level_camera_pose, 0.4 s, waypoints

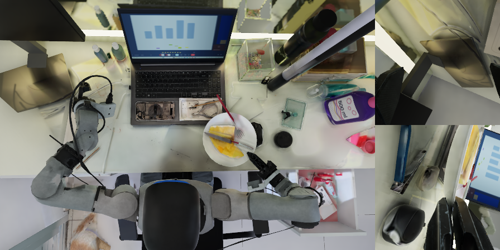R 252 785 -16, -60 40 69, -33 -91 24, 2. L -312 745 177, -40 72 57, -29 49 -82, 82. Camera 863, 5 99 11, 100 -5 0
R563696246440540569467409524002 L422686294460572557471549418082

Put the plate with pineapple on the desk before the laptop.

R536696252413540529460408505000
